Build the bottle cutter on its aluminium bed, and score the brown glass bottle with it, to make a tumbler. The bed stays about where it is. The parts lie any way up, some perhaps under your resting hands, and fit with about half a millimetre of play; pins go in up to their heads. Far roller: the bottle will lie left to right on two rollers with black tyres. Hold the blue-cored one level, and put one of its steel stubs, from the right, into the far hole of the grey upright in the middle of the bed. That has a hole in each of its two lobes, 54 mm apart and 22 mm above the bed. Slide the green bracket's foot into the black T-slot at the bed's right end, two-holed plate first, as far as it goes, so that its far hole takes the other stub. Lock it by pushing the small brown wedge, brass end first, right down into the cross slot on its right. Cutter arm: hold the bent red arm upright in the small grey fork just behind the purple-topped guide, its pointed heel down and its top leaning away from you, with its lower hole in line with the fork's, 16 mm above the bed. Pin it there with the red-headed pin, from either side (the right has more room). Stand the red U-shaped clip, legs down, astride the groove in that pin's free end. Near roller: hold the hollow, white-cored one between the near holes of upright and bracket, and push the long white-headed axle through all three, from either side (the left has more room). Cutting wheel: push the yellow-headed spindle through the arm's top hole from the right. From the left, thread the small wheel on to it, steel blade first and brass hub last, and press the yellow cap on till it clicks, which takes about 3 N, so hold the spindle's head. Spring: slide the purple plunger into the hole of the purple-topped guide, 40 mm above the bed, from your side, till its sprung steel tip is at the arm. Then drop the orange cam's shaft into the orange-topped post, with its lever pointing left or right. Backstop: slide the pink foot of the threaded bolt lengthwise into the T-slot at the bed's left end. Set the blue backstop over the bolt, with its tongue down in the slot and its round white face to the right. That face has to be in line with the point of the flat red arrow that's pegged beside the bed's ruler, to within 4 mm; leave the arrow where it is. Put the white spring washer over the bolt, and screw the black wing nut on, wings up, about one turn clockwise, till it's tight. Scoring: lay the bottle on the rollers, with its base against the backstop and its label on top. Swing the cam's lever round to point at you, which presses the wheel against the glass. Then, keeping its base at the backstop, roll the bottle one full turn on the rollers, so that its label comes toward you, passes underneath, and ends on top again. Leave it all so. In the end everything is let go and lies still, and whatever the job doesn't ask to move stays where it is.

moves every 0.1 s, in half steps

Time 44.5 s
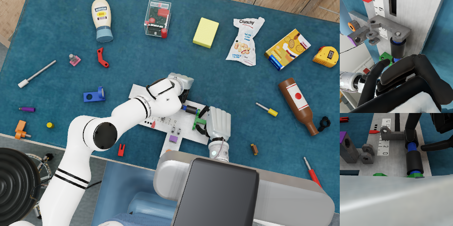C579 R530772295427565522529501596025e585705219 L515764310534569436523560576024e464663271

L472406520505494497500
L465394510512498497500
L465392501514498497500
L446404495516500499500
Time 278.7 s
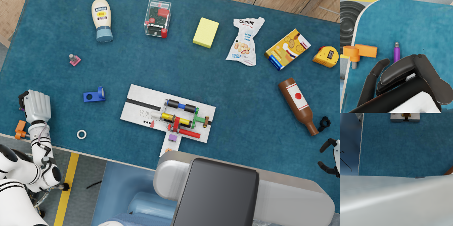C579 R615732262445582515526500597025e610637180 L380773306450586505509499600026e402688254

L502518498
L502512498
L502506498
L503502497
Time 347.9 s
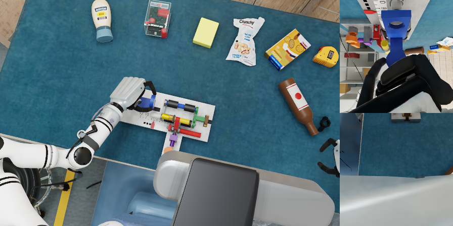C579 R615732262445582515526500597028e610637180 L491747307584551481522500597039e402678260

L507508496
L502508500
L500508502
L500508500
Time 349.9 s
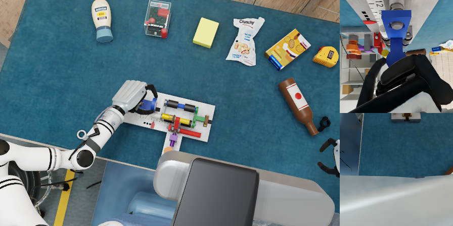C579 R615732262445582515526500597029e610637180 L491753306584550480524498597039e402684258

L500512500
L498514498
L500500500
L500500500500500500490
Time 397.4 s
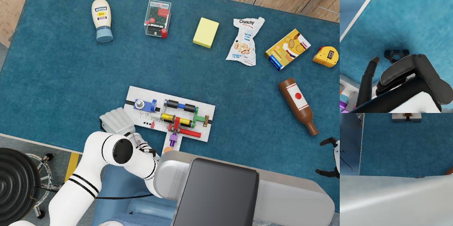C579 R615732261445582515526500597069e608632199 L461770287507600505445500583070e472680263

L500522500
L500518498
L500516498
L500516498
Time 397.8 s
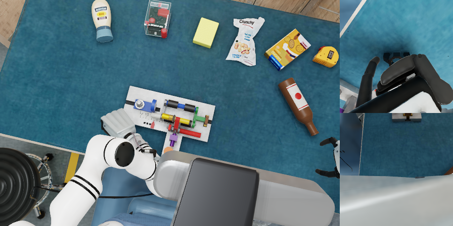C579 R615732261445582515526500597070e608632199 L462773287507600505445499583070e472683262

L500516498
L500516498e509504492
L500512498e509500494
L500504498500500500460
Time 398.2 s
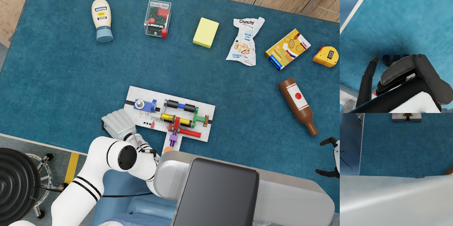C579 R615732261445582515526500597070e608632199 L462775288507600505445500583063e473684260

L500502498500500500460
L500502498498500500460
L500502498498500500460
L500502498500500500460
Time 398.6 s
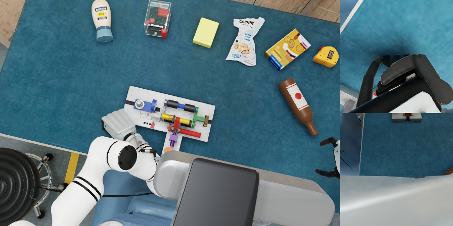C579 R615732261445582515526500597070e608632199 L462775288507600505445500583055e473684260

L500502498500500500460
hold
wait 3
L500486498
L500470498
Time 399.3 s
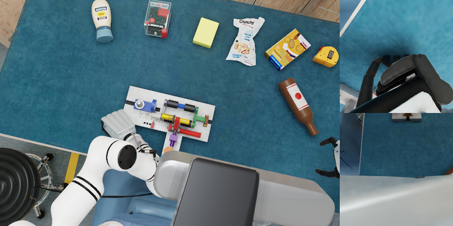C579 R615732261445582515526500597070e608632199 L461774287507600505445500583055e471681262

L464450524494510491490
L430442546486520481490
L403454554487522478490
L404476547489520476490
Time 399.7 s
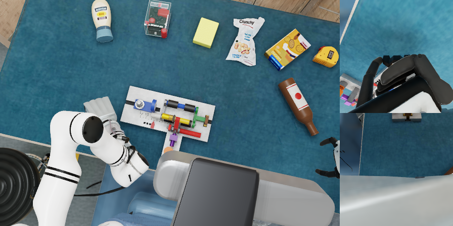C579 R615732261445582515526500597070e608632199 L448765296521598496457513589055e453665273

L400490538492518473490
L400490540498518470490
L396498529502516469490
L395500525507512468490e328474453
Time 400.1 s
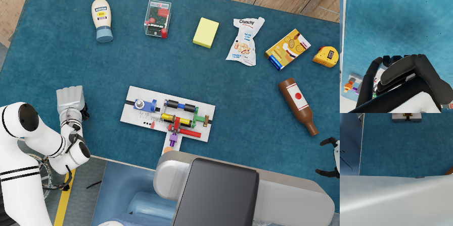C579 R615732261445582515526500597070e608632199 L429764304541591492472521594055e422655272

L392510513513508465490e327502429
L390514511520504461490
L389524497524500460490
L392530491530496459490
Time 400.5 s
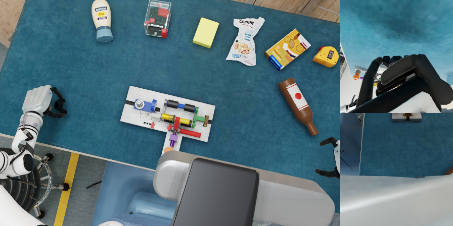C579 R615732261445582515526500597070e608632199 L408767307568573507477513596055e394662255

L404536480534492460490
L413540474535488462490
L451526482520494479490
L486510491508502498490
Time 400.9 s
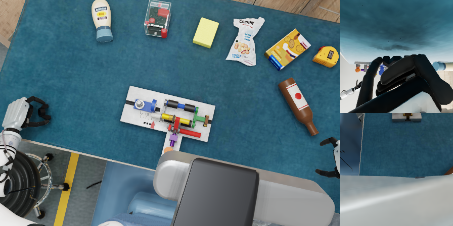C579 R615732261445582515526500597070e608632199 L394773303580555523472501596055e386680239

L505494505
hold
hold
hold
L500502502
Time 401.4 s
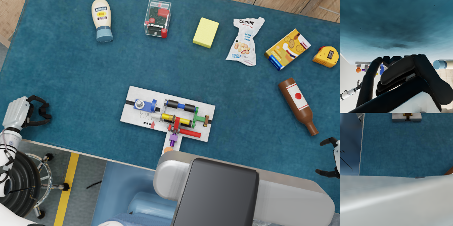C579 R615732261445582515526500597070e608632199 L394773303581555523473500596055e386681239

L500506500
L500510500
L500510500
L500510500
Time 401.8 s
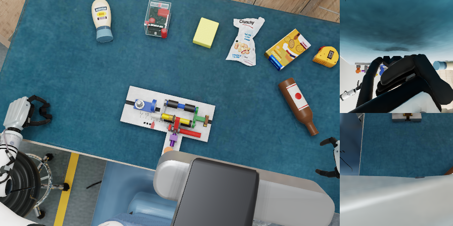C579 R615732261445582515526500597070e608632199 L395774304581554523473500596055e386683239

L500512498
L500512498
L500512498
L500508498
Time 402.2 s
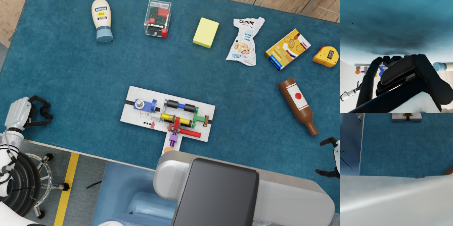C579 R615732261445582515526500597070e608632199 L395776304581554523473500596055e387685238

L500504498
hold
hold
L500502498498500500527
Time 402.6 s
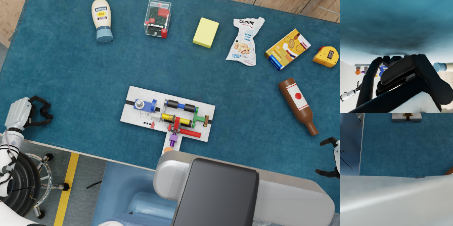C579 R615732261445582515526500597070e608632199 L395776304581554523473500596055e387685238

L500502498498500500527
L500500498500500500523
L500500500500500500507
L500500500500500500505
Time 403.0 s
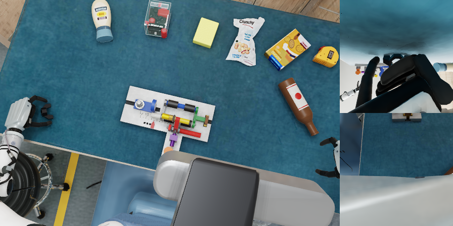C579 R615732261445582515526500597070e608632199 L395776304581554523473500596071e387684239

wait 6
L500496500493500526500
L502492502486500550500
L510486506483496553500
L511486506485496552500
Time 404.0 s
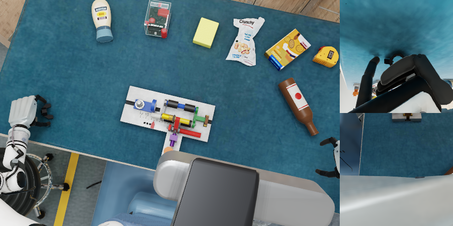C579 R615732261445582515526500597070e608632199 L394776303555582515474500597071e388676246

L513488505485498552500
L510492508485498554500
L512494508485498554500
L515498505485498554500
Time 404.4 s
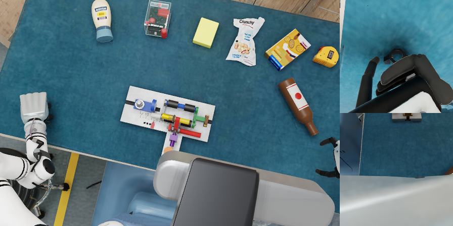C579 R615732261445582515526500597070e608632199 L395775304516599504474500597071e398676257

L513500503486498556500
L513502503486498558500
L511502504486498558500e587560524
L513504503486500556500e588564510
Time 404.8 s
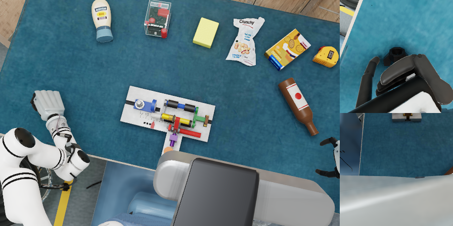C579 R615732261445582515526500597070e608632199 L396775304472596492474500597071e415686264

L511506504486498556500
L511508504486500558500
L511510502491500543500
L508512500494500528500
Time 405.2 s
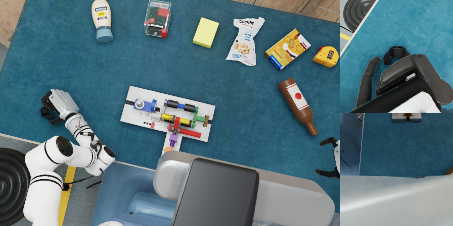C579 R615732261445582515526500597070e608632199 L398776304441579484474500597071e432699262

L502506502497500513460
L504504501500500502460
L500498500500498502460
L500498500500500502460
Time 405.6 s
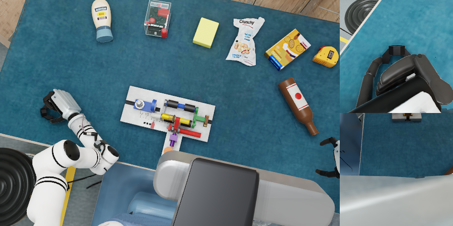C579 R615732261445582515526500597070e608632199 L398777304438577483474500597055e435701260

L500500502500500500460
L500500502500500500460
hold
hold
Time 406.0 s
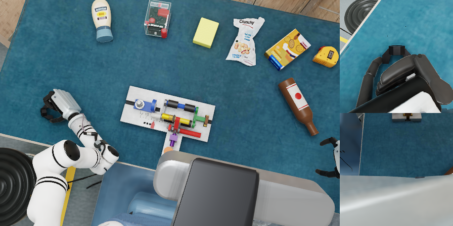C579 R615732261445582515526500597070e608632199 L398777304438577483474500597055e434700261

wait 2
L500472500
L502444500
L509410504506500482490
L519398504511500465490
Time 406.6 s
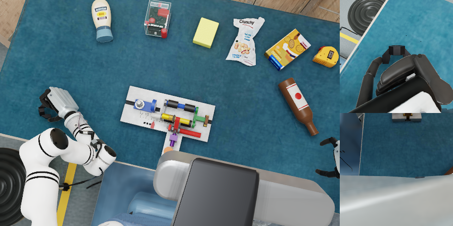C579 R615732261445582515526500597070e608632199 L400766304445582485474501597055e429689267

L541400508516500452490
L565418506518500441490
L583448507517500437490
L585470506517500437490
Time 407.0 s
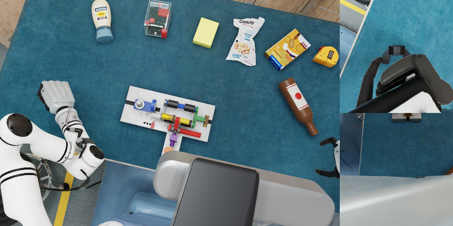C579 R615732261445582515526500597070e608632199 L414752306484599497473499596055e416671270

L589490503517500435490
L585494504519500435490
L582498503517500435490
L580500503517500437490
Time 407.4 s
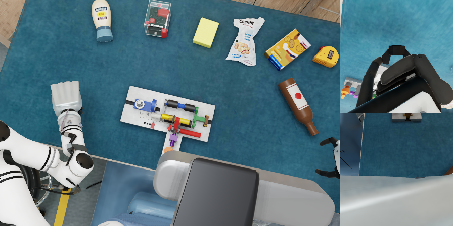C579 R615732261445582515526500597070e608632199 L432751307532594510472499596055e407669266

L582500503519500437490
L584500502519502435490e453542455
L588502499517502435490e461552451
L589502503517500435490
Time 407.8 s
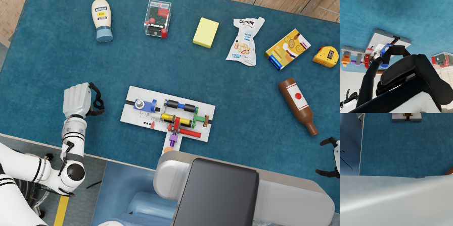C579 R615732261445582515526500597070e608632199 L450751308571567521471500596055e399678258

L599502503517502437490
L603504502518502439490
L600506501516502450490
L595508502512500459490
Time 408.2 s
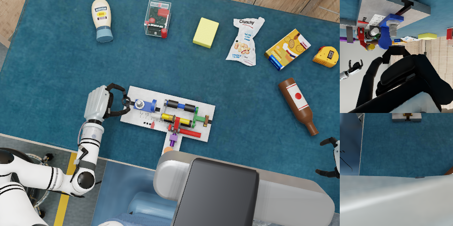C579 R615732261445582515526500597070e608632199 L470751309592530527472500596055e402693251

L566516500507500476490
L539526500504502491490
L515522501
L508514498
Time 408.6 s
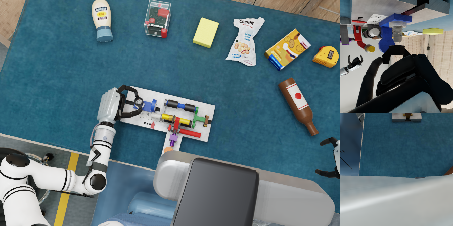C579 R615732261445582515526500597070e608632199 L477755309594522527472500596055e407700249

L500508500
L502508500
L502506498
hold
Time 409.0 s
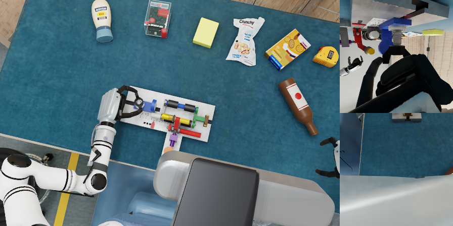C579 R615732261445582515526500597070e608632199 L477756309594522527472500596055e408700249

hold
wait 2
L498500502498498502490
L497502503497498505490
hold
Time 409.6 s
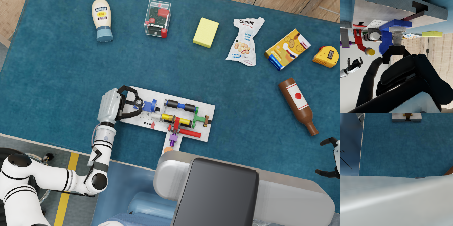C579 R615732261445582515526500597070e608632199 L477757309593524528471501596055e408700249

L498500502
L498504502
L500508502
L502510500
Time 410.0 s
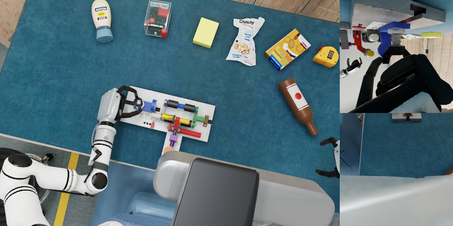C579 R615732261445582515526500597070e608632199 L477758309593524528471501596055e408701249

L502510500
L500510500
L500510500
L500510500
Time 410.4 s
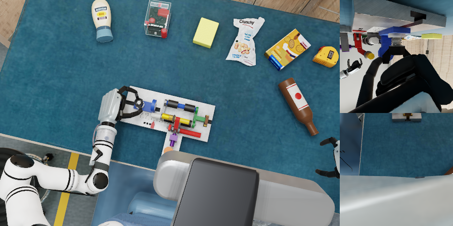C579 R615732261445582515526500597071e608632199 L477760309593524528471500596055e409702249

L500512500
L500512500
L500510498
L500510498
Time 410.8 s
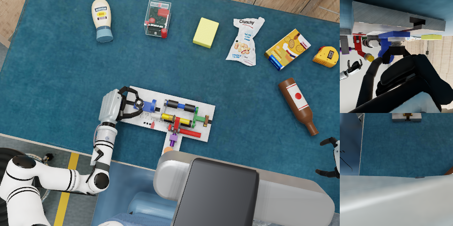C579 R615732261445582515526500597071e608632199 L477761310593524528471500596055e410703249

L500514498
L500500500500500500490
L500500500
L500500500
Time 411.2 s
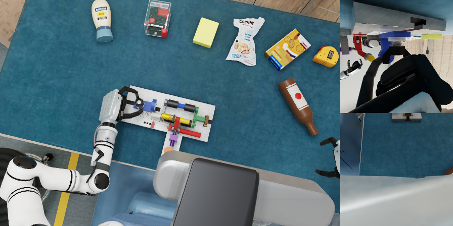C579 R615732261445582515526500597071e608632199 L477761310593523528471500596055e410702249

hold
hold
L498500500500516500490
L498502500500534500490
L497504503503542503490
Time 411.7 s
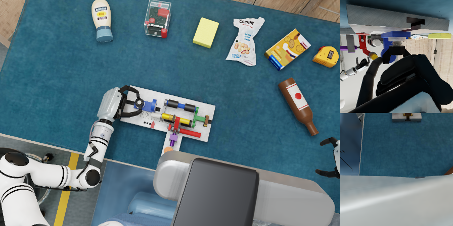C579 R615732261445582515526500597071e608632199 L477761310597522514485500599055e406697251

L498504502503542503490
L498502500501542504490
L498502500501544504490
L498504502503544505490
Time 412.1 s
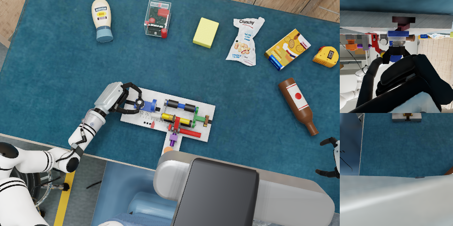C579 R615732261445582515526500597071e608632199 L477761310597521486514500599055e404688256

L498506500504544507490
L500504500503542505490
L500504502505542505490
L500504500505534505490
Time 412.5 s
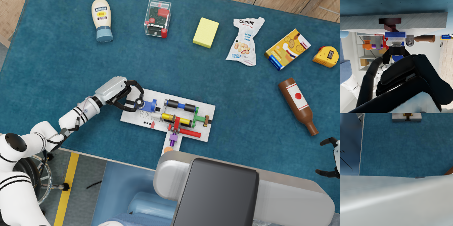C579 R615732261445582515526500597071e608632199 L477762311589522460541500591055e408686261

L502504498505524503490
L502502498502510502490
hold
hold
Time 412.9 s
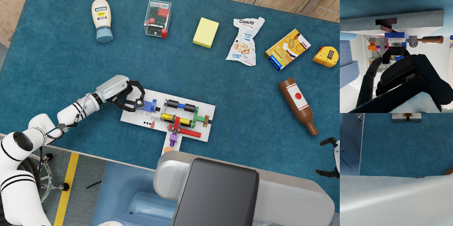C579 R615732261445582515526500597071e608632199 L477762311586523455547499588055e411687262

hold
hold
L500502500500500500528
L500502500500500500528
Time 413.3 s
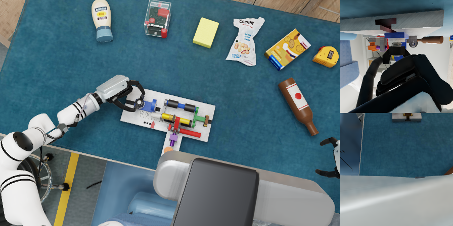C579 R615732261445582515526500597071e608632199 L477762311586524455547499588062e411687262

L500502500500500500524
L500500500500500500507
L500498500500500500505
hold
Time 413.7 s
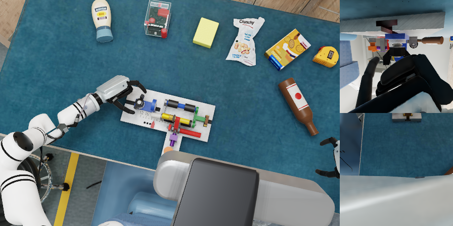C579 R615732261445582515526500597071e608632199 L477762310586524454547500588072e411686262

hold
L500498500500482500500
L500496500500466500500
L499494496495456495500
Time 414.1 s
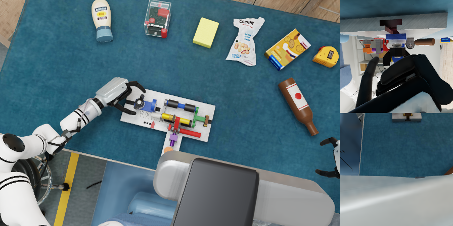C579 R615732261445582515526500597071e608632199 L477762310591527468534498594072e407686260

L498492500496454493500
L500498500497452507500
L502502500499452523500
L507500496495452526500
